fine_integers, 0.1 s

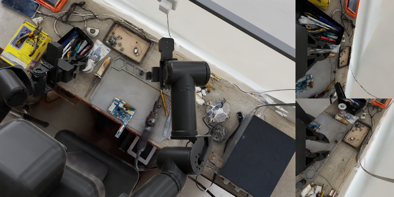R 466 -87 73, 1 30 -96, 51 -82 -25, 28. L 383 177 99, 69 -21 -70, -7 -97 23, 7. Camera 219 -201 1363, 12 7 -99, 50 -87 0
46613,-8701,7289,-27490,-7554,-1225,2842,38330,17746,9859,26927,268,10860,713

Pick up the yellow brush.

46702,-10395,6023,-28197,-8585,-844,3030,38857,20920,10202,27072,1658,11056,0
